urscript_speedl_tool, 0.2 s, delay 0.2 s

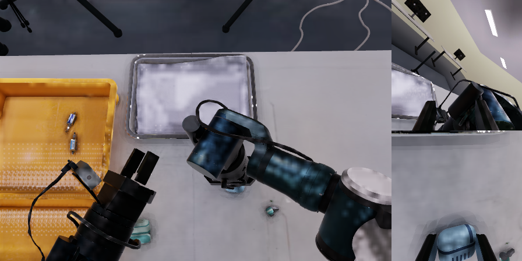R 93 833 223, 21 98 -2, 97 -21 -7, 46. L -96 607 200, 43 -13 89, 56 -74 -37, 47. Camera 860, 0 92 39, 100 0 0

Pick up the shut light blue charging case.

speedl(in_tool([-0.002, -0.009, -0.004, 0.00, 0.00, 0.00]), a=5) # right
rq_move(13) # right
speedl(in_tool([0.000, 0.000, 0.000, 0.00, 0.00, 0.00]), a=5) # left
rq_move(2) # left
